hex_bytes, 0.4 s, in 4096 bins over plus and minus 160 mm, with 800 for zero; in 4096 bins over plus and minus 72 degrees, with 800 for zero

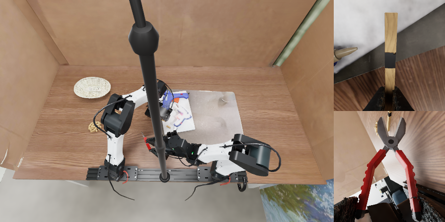R -94 863 291, -88 38 28, 23 87 -44, 59. L -82 942 498, 0 100 0, -41 -1 -91, 7. Camera 991, -1 87 49, 100 1 0

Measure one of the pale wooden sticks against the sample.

80080080080080080062134D9A97BE7407ED67DFFF
